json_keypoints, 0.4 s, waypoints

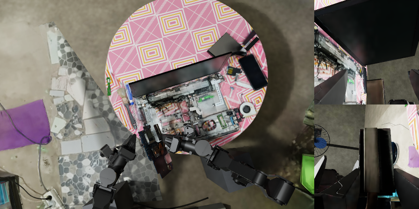R 249 -36 159, 58 79 -20, 5 -28 -96, 27. L 280 74 183, 70 -70 -16, -6 -27 96, 58. Camera 227 -12 1511, 11 -3 -99, -31 -95 0
{"right": {"points": [179.3, -130.2, 183.8, 248.2, -29.1, 182.2, 250.5, -42.6, 136.7]}, "left": {"points": [196.6, 158.1, 201.6, 278.0, 63.4, 220.4, 282.4, 84.7, 145.0]}}

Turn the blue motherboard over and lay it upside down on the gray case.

{"right": {"points": [154.3, -114.2, 187.4, 216.8, -11.6, 195.8, 216.8, -11.8, 175.8]}, "left": {"points": [155.2, 151.4, 178.5, 226.8, 53.2, 210.7, 224.9, 56.0, 135.6]}}
